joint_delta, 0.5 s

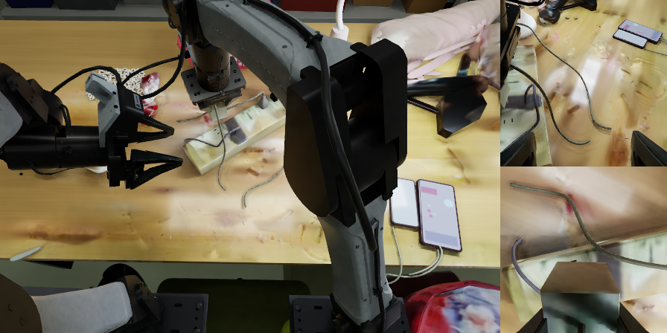R joints 34 124 116 -71 2 8, 393 73 130, 19 8 -98, 42 -91 0, 36. L joints 25 82 59 -80 64 98, 245 129 200, 30 -86 -42, -93 -36 9, 64. Camera 19 -5 559, 47 1 -88, 1 -100 0

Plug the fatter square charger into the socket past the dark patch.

R504511464546492502464 L520513518463495592501
